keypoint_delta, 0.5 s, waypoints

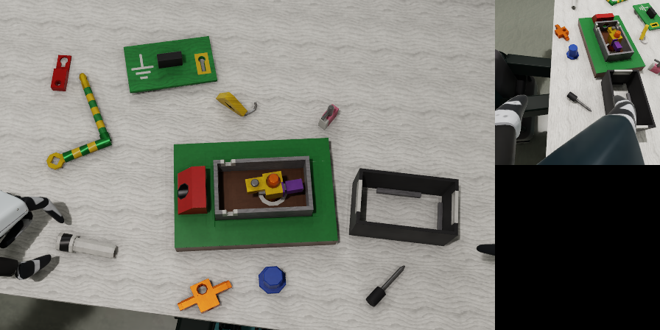R 273 777 123, -71 68 18, 17 -9 98, 90, tips -3 32 200, 4 135 199, -12 80 139, -35 88 135, -57 99 133. L -287 953 223, 65 74 -17, 27 -1 96, 48, tips -17 72 180, -7 172 173, 5 111 123, 28 117 119, 51 127 115. Camera 1006, 0 94 33, 100 0 0

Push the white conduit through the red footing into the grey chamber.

R501501499499500494501501504t500500500 L509525494497501517501502503t500500500i500500500
